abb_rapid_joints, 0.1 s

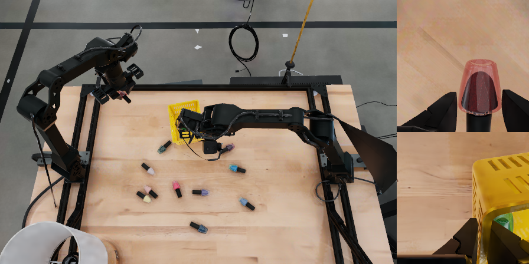R joints -9 124 106 -56 18 -108, 136 6 113, 36 20 -91, -14 98 16, 3. L joints 60 102 80 -70 -1 -75, 268 293 118, -2 2 -100, 69 -73 -3, 26. Camera -281 6 1031, 41 1 -91, 1 -100 -1
T_ROB_R: MoveAbsJ [-8.7,124.0,105.6,-55.5,18.3,-107.8], vmax, fine, tool0;
T_ROB_R: g_MoveTo 3.4;
T_ROB_L: MoveAbsJ [59.8,101.8,80.5,-70.2,-0.9,-74.5], vmax, fine, tool0;
T_ROB_L: g_MoveTo 26.3;

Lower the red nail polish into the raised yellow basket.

T_ROB_R: g_MoveTo 0.0;
T_ROB_L: MoveAbsJ [58.8,102.1,81.4,-70.3,-0.8,-74.4], vmax, fine, tool0;
T_ROB_L: g_MoveTo 0.0;
